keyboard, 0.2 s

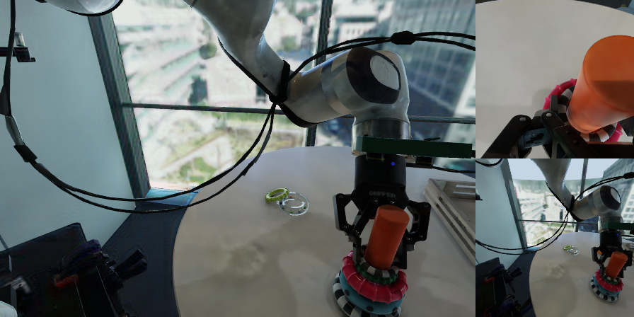R 216 333 285, -13 75 -65, -98 -1 19, 60. Camera 436, -1 47 88, 100 1 0

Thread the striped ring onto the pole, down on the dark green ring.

> x34
